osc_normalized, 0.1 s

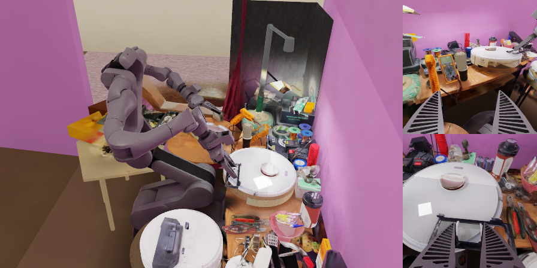R 530 -291 307, 56 3 -83, 5 -100 0, 57. L 394 182 302, 75 -52 -41, -56 -83 3, 118. Camera 505 -1552 1370, -8 82 -56, 99 10 0

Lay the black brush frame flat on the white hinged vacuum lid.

[0.013, 0.044, -0.004, -0.002, 0.000, -0.017, 0.39, -0.022, 0.185, -0.055, -0.006, 0.066, 0.166, -0.98]
